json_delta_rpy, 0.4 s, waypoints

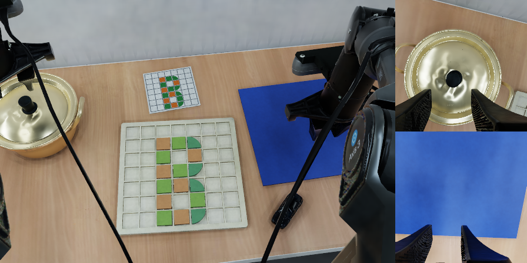R 291 -262 82, -2 1 -100, 4 -100 -1, 34. L 386 245 157, 21 5 -98, 23 -97 0, 44. Camera -31 -5 655, 51 -6 -86, -11 -99 0

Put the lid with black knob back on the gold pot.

{"right": {"position": {"x": 0.0, "y": 0.1, "z": -0.2}}, "left": {"position": {"x": -3.0, "y": -0.3, "z": 2.0}, "rotation": {"roll": -0.1, "pitch": 0.4, "yaw": -0.2}, "grip": 0.45}}
